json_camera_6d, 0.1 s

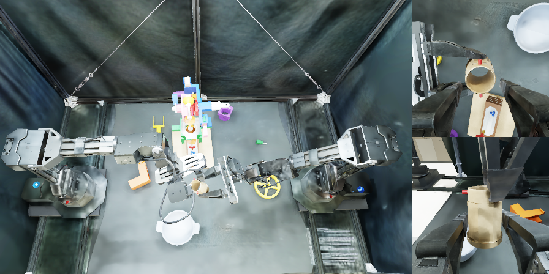R -20 165 835, -96 26 -4, -25 -85 46, 39. L -37 142 805, 37 59 72, -92 36 17, 48. Camera 1043, 2 -43 -90
{"right": {"position": [-0.020, 0.165, 0.835], "rotation": [-0.090, -0.458, -0.885, -0.249, -0.850, 0.465], "gripper": 0.039}, "left": {"position": [-0.037, 0.142, 0.805], "rotation": [0.157, 0.721, -0.675, -0.915, 0.363, 0.175], "gripper": 0.048}}

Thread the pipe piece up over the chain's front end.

{"right": {"position": [-0.020, 0.165, 0.835], "rotation": [-0.090, -0.457, -0.885, -0.248, -0.850, 0.465], "gripper": 0.027}, "left": {"position": [-0.040, 0.137, 0.799], "rotation": [0.158, 0.720, -0.676, -0.910, 0.373, 0.184], "gripper": 0.048}}
